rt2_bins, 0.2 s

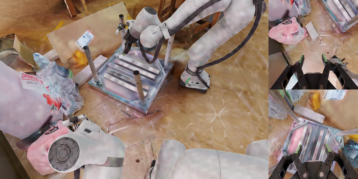R 495 -240 252, 45 11 -88, 25 -97 0, 86. L 338 419 338, 21 -20 -96, -67 -74 0, 68. Camera 100 490 1024, 22 -50 -84, -92 -40 0

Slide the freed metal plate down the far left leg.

0 128 128 128 128 128 128 0 128 128 128 128 128 128 49
